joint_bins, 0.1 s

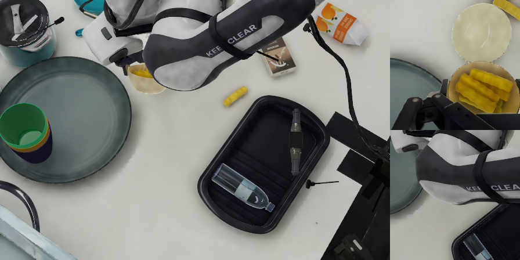R joints -22 41 23 -103 -29 141 -92, 648 -3 75, 1 -5 -100, -93 -36 0, 83. Camera 301 405 1048, 21 -34 -92, -85 -53 0

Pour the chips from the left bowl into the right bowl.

120 133 134 134 137 121 117 125
